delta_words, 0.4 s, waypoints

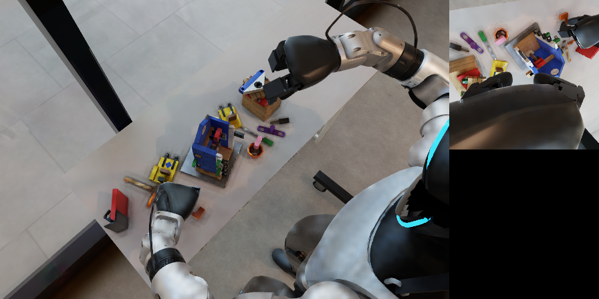R 98 466 321, -40 91 -9, -72 -37 -58, 29, tips -21 69 129, -21 103 123, -51 43 53. L -90 695 153, 7 100 -4, 44 0 90, 7, tips 19 76 122, 13 84 121, 47 33 51. Camera 719, 0 91 41, 100 0 0

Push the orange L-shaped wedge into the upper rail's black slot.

R left 67 down 9 near 60 tipaway 2 cw 1 tipleft 2 close 1t500501500i500499500 L right 25 up 82 away 27 tipaway 9 ccw 9 tipright 18 close 7t500500500i500500500
